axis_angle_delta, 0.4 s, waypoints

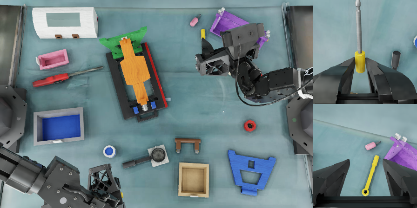R 197 -148 136, 85 30 -44, 33 -94 -1, 47. L -204 103 79, 3 -4 -100, 96 28 2, 13. Camera -155 2 783, 26 0 -97, 1 -100 0

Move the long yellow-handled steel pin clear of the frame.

right gripper: 4.8
left position: -4.7 -1.2 -1.5; rotation: -0.08 0.04 -1.00 11.4; gripper: 0.0
